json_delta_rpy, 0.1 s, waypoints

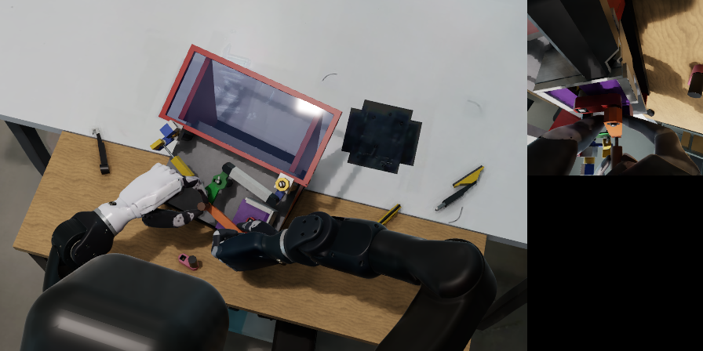R 387 38 113, 60 55 -58, -80 45 -40, 13, tips 1 93 167, 1 131 179, -12 97 120, -32 101 120, -51 103 119. L 401 97 151, 16 -75 -64, 90 -17 41, 12, tips -13 113 154, -13 153 160, 5 116 106, 20 117 104, 41 119 105. Camera -16 -147 1315, 39 13 -91, 31 -95 0

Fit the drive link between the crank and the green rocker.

{"right": {"position": {"x": 0.0, "y": 0.1, "z": -0.3}, "rotation": {"roll": 0.0, "pitch": 0.0, "yaw": 0.2}, "grip": 0.00, "thumb": {"thumb_x": 0.0, "thumb_y": -0.3, "thumb_z": 0.1}, "index": {"index_x": 0.0, "index_y": -0.1, "index_z": 0.0}}, "left": {"position": {"x": 5.2, "y": -0.5, "z": -10.2}, "rotation": {"roll": 0.0, "pitch": -0.6, "yaw": -0.2}, "grip": 0.00, "thumb": {"thumb_x": 0.0, "thumb_y": -0.4, "thumb_z": 0.2}, "index": {"index_x": 0.0, "index_y": -0.1, "index_z": 0.0}, "middle": {"middle_x": 0.0, "middle_y": 0.0, "middle_z": -0.1}}}
